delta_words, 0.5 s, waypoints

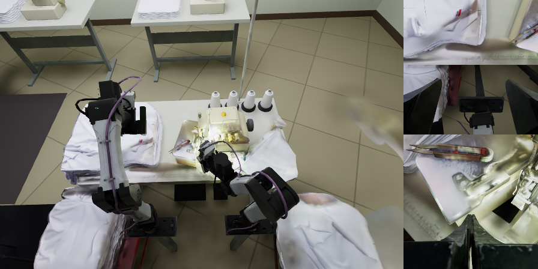R -37 888 478, -66 25 71, 74 1 68, 0. L -283 665 472, -1 87 49, 100 0 2, 87. Camera 970, -2 82 57, 100 2 0

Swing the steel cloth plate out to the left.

R left 60 up 34 tipaway 4 ccw 9 tipleft 3 L right 0
